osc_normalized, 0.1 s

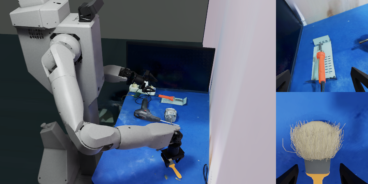R 573 -317 19, 0 0 -100, 86 51 0, 61. L 448 252 137, 93 0 -36, -12 -94 -32, 89. Camera 495 -1290 1137, -9 82 -56, 99 11 0

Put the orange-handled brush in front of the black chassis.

[0.000, 0.002, -0.003, 0.000, 0.000, 0.000, -0.37, 0.000, 0.000, 0.000, 0.000, 0.000, 0.000, -0.98]
